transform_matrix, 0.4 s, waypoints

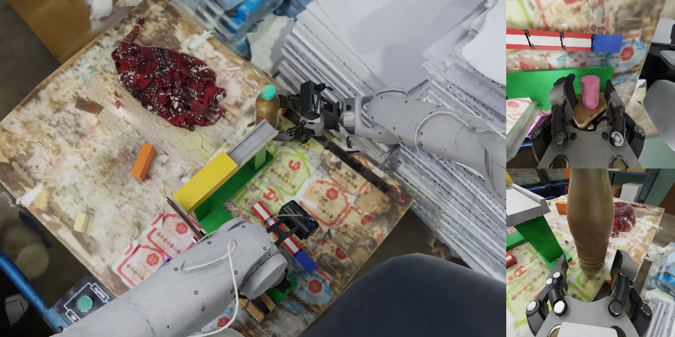R 519 -287 42, 67 72 -18, 73 -68 0, 80. L 274 -84 42, -9 -18 -98, -99 -8 10, 48. Camera 205 23 998, 25 -21 -95, -64 -77 0
right matrix: 0.124 0.732 0.671 0.519 0.126 -0.682 0.721 -0.287 0.984 -0.005 -0.176 0.042; gripper: 0.080
left matrix: 0.096 -0.992 -0.087 0.274 -0.980 -0.079 -0.183 -0.084 0.175 0.102 -0.979 0.042; gripper: 0.048

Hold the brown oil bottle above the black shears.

right matrix: 0.120 0.730 0.673 0.530 0.126 -0.684 0.719 -0.278 0.985 -0.001 -0.175 0.042
left matrix: 0.094 -0.992 -0.086 0.274 -0.980 -0.077 -0.182 -0.084 0.174 0.101 -0.980 0.042; gripper: 0.049
